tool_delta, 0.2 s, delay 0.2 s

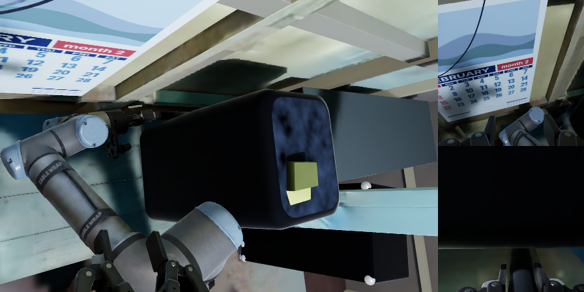R 519 939 267, 95 4 31, -3 100 -6, 32. L 161 336 -40, 6 67 74, 100 1 -8, 54. Camera 1044, 63 76 16, 77 -64 0

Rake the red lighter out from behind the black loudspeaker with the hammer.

R504504531502501500468 L500500500500500500499
